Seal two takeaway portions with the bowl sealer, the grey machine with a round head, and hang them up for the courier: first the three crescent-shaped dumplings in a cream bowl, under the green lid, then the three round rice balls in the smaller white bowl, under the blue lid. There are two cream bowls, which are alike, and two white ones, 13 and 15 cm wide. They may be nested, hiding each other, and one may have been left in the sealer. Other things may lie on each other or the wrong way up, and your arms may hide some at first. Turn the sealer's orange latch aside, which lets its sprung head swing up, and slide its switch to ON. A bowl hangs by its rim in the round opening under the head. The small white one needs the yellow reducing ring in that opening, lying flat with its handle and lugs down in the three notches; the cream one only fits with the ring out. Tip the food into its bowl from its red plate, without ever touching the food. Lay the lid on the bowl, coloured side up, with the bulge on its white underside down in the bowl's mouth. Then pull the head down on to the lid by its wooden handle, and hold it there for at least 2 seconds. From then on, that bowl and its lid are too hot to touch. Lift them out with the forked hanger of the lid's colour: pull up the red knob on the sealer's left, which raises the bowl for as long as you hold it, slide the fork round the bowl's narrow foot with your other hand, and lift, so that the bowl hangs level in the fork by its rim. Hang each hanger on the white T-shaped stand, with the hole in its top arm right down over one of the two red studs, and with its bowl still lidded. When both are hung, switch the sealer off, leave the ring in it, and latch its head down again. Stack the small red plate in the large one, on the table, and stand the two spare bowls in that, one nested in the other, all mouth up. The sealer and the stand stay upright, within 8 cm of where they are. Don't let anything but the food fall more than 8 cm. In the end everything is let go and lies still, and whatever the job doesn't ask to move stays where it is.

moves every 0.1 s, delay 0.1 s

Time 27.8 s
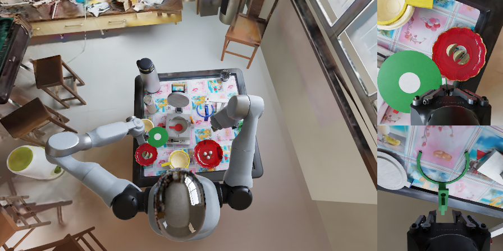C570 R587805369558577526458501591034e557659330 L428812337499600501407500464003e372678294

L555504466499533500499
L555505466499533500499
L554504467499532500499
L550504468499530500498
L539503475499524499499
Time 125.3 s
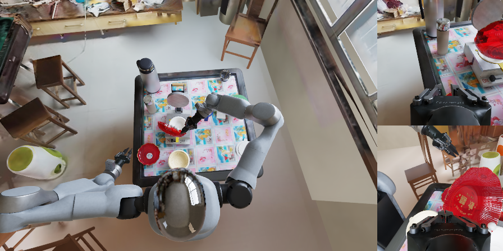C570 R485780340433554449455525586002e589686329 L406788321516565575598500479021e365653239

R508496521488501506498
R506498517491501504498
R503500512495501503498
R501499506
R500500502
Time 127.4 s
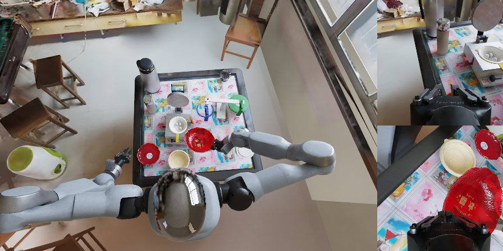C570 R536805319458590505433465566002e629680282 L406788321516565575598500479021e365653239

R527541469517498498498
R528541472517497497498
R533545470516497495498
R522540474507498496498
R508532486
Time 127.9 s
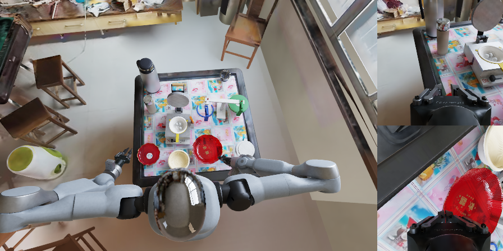C570 R551825308462587531427452548002e635689266 L406788321516565575598500479021e365653239

R501519499
R500511502
R500505501
hold
hold
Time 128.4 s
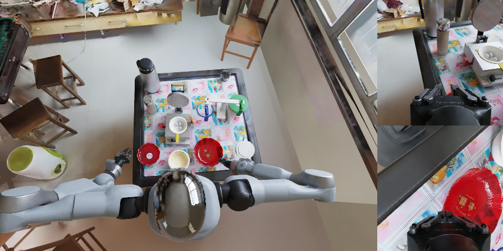C570 R552833306463588531427452549002e637700258 L406788321516565575598500479021e365653239

hold
hold
R499500500500500501528
R499500500500500500528
R501500499500500500523
R500499499500500500507
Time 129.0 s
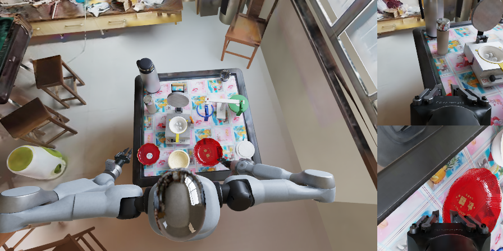C570 R552833306463587531427451548025e636698259 L406788321516565575598500479021e365653239

R505491495
R508483492
R510480490
R510480488
R508486492
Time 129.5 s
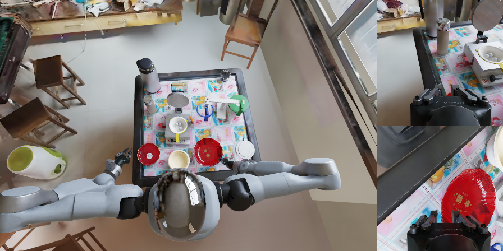C570 R554826304462587532428451549028e634686269 L406788321516565575598500479021e365653239

R505492495
R502497498
R501499499
hold
hold
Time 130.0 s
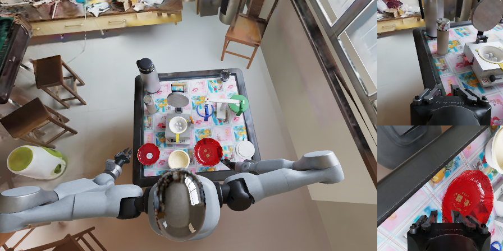C570 R556823303463587531427452548028e631679275 L406788321516565575598500479021e365653239

R512501508501498496515
R522502517503496492515
R536503531506492487511
R545504539507490485500
R550504543508490483500
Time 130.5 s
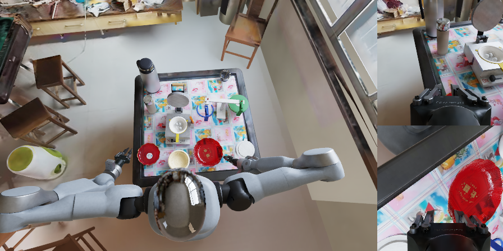C570 R566824311471590533418459540043e630676277 L406788321516565575598500479021e365653239

R551505542508490482500
R550505541507490483500
R551505541507490483500
R551505541507490482500
R549505540507490483500
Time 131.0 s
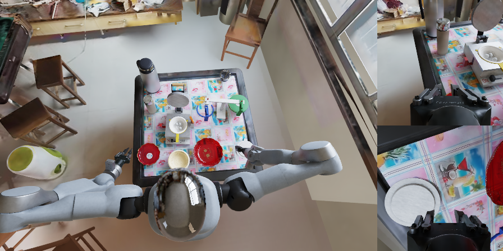C570 R591826331492591542403483519043e627673283 L406788321516565575598500479021e365653239

R539503533506492487500
R532503524504494489500
R519502514502497493500
R511501509501499497500
R504500504
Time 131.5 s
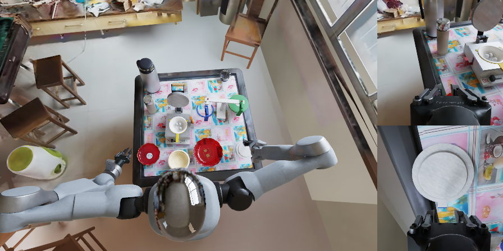C570 R607828344504588548400500508043e626675288 L406788321516565575598500479021e365653239

R502500502
hold
hold
R501510504
R501520508
R502523509500501499500
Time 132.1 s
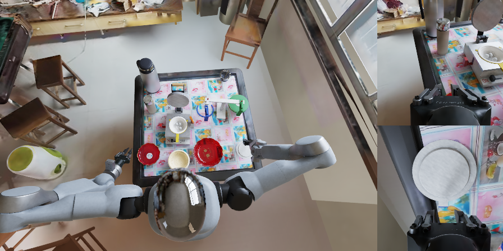C570 R607830346504587549400500507043e626677289 L406788321516565575598500479021e365653239

R502522509
R501516508
R502511505
R501505503
R501502501
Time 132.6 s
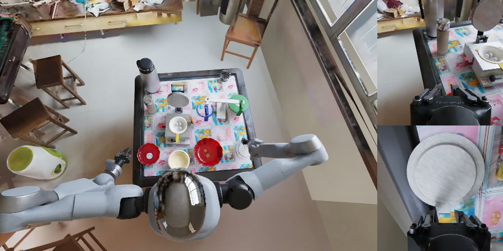C570 R607838349505587548400501508043e626686293 L406788321516565575598500479021e365653239

hold
hold
R500500501500500500460
R500500501500500500460
R500500500500500500467
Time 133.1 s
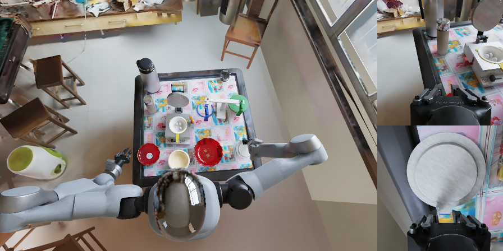C570 R608838349505587548400501508028e626686293 L406788321516565575598500479021e365653239

R500500500500500500477
R500500500500500500477
R500500500500500500477
R499486500500501501490
R497473499499502501490
R480468497492510508490
R463470493484518515490
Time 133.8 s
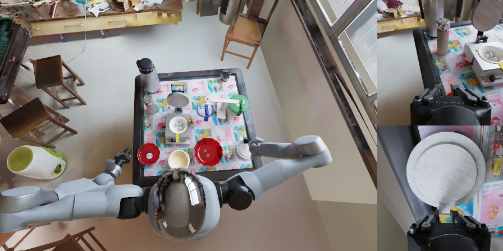C570 R606832348505589545401499512023e626681290 L406788321516565575598500479021e365653239

R452468498482521519490
R450469500482521520490
R451470500482522519490
R454472498481522519490
R454472498481522519490e498500505
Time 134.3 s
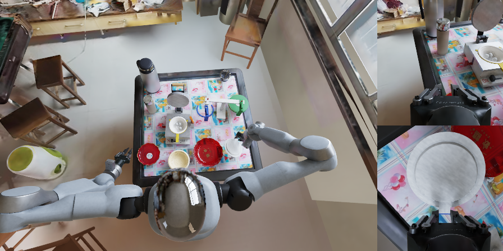C570 R582819342483598512418479554023e626674287 L406788321516565575598500479021e365653239

R456474497481522518490
R455475496481522519490
R456475495480522519490
R457475494480522518490
R457476494480522518490
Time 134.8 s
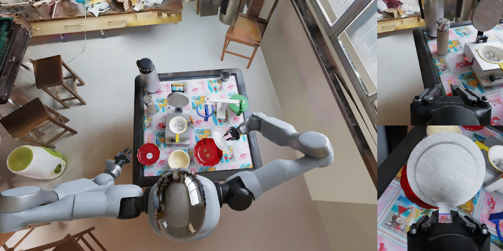C570 R556804339450586491457484589023e625675290 L406788321516565575598500479021e365653239

R456476493479522519490e505515499
R456477492479522519490e508519495
R456477492480522519490
R457477490480522519490
R466482491485517515490
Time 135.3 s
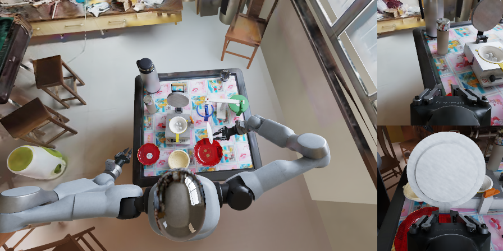C570 R533790336420559491498512599023e626681290 L406788321516565575598500479021e365653239

R475487492489512511490
R484491495493507506490
R491495496496503503490
R496497499
hold
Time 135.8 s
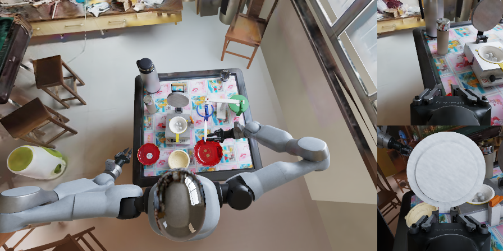C570 R523785334412547497511527596023e628685288 L406788321516565575598500479021e365654239

hold
hold
L514500502506504501500
L527500504511509502500
L546502503516515503500
L555501506521520506500
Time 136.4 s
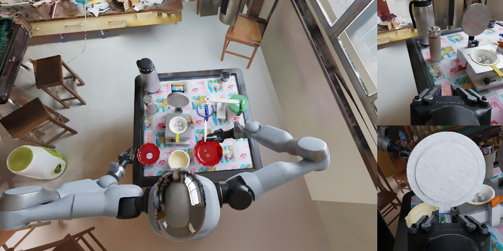C570 R523785334412547497511527596023e628685288 L415787323523556580595506469021e361662240

L562502507523521505500
L559503508524521506500
L559503508524521506500
L558504509524521507500
L558502511525521507500
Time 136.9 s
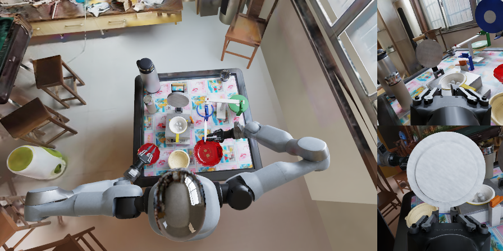C570 R523785334412547497511528596023e628685288 L449786326553523582574535442021e353697241

L559502511525521507500
L559502511524521507500
L559502512524521507500
L559502513525522507500e523562510
L559502513525522506500e528562515
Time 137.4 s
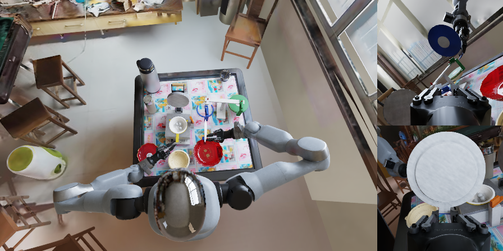C570 R523785334412547497511528596023e628685288 L483785329581499558542569442021e358729245

L556502514525520506500
L557503513524521506500
L546502512519517505500
L534503510515512504500
L519504505509507503500
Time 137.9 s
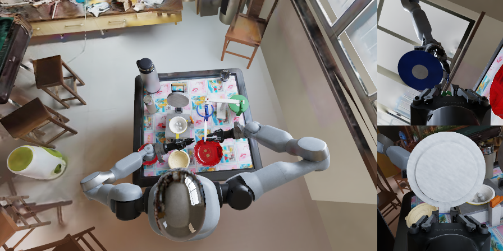C570 R523785334412547497511528596023e628685288 L512784333597491523517592465021e373753258

L511501504504504502500
L503503501
Le499496506
Le498496505
hold
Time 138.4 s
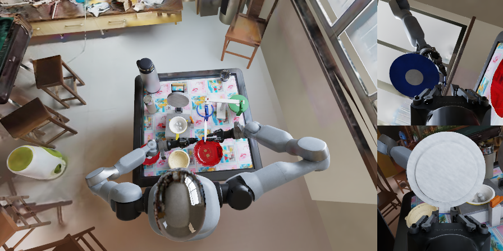C570 R523785334412547497511528596023e628685288 L516785334598492517513594469021e377755264

hold
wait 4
L510499502
L520498504501500501500
L525497502
L522497502500501501500
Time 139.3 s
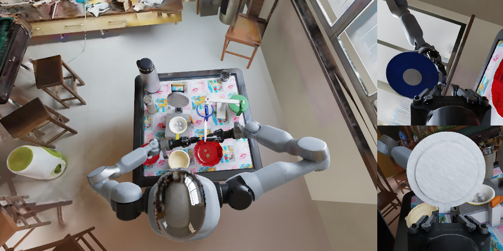C570 R523785334412547497511528596023e628685288 L520785335598493518512595470021e378756266

L516498501e506500513
L512497501e503498513
L506499499
L503499498
hold
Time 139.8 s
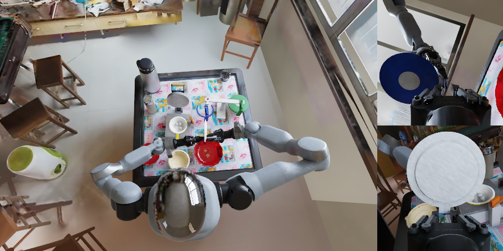C570 R523785334412547497511528596023e628685288 L526784336598494517511595470021e381757270

hold
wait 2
L501499500500500500479
L501500500500500500479
L501500499500500500487
hold
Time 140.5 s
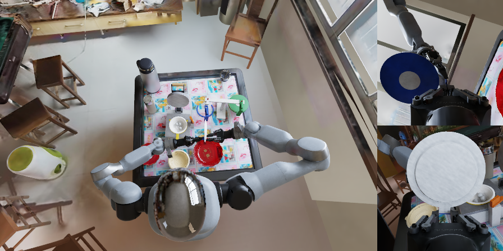C570 R523785334412547497511528596023e628685288 L526784336598494517511595469002e381757270

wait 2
R500500500500500500517
R500500500500500500517
R501500500500500500515
R501500500500500500505
R512494500
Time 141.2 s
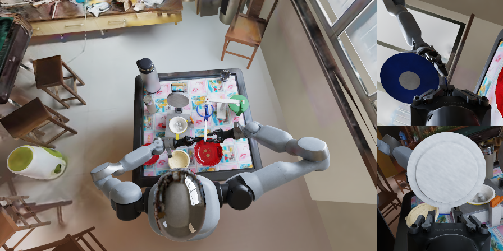C570 R523785334412547496511528596038e629685286 L526784336598494517511595470002e381757270

R523488500
R530486503
R531486504
R522490505
R513494505
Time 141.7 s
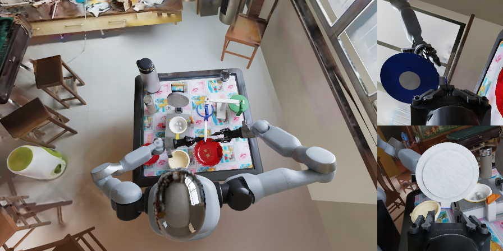C570 R534779334411546496510528595039e632686276 L526784336598494517511595470002e381757270

R506498502
R503500501
R502501500
R502501500
R501502500
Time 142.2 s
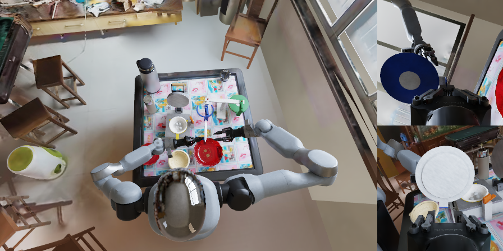C570 R536778334411546497511528596039e633687274 L526784336598494517511595470003e381757270

hold
Re501503497
Re501503497
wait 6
L492503505501501506499
L484506509502501512499
